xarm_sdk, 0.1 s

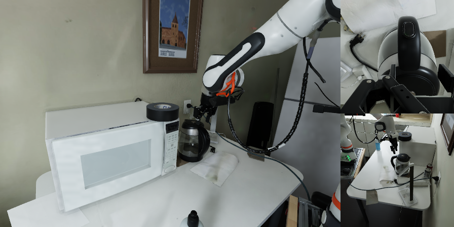R 552 -223 251, 17 -8 -98, 36 93 -2, 64. Camera 191 545 551, 58 -76 -30, -79 -61 4
arm.set_servo_cartesian([552.4, -222.9, 251.2, -179.1, 10.9, 158.8])
arm.set_gripper_position(623)

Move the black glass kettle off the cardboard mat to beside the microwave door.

arm.set_servo_cartesian([552.4, -223.1, 248.6, -179.9, 10.0, 159.6])
